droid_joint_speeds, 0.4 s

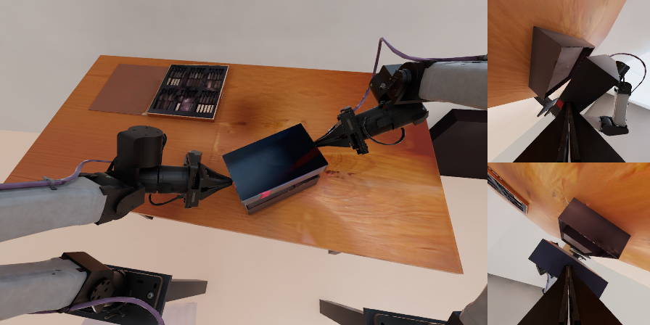R joints 10 125 89 -60 -61 43, 355 -97 109, -21 85 -49, -66 -49 -57, 0. L joints -18 81 21 19 48 -90, 240 100 99, 25 -87 -43, 62 -20 76, 0. Camera 58 2 543, 46 13 -88, 14 -99 -7

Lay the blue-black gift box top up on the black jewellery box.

[0.00, 0.02, -0.04, 0.04, 0.02, -0.01, 1.00, 0.00, 0.07, -0.03, 0.04, -0.01, 0.02, 1.00]
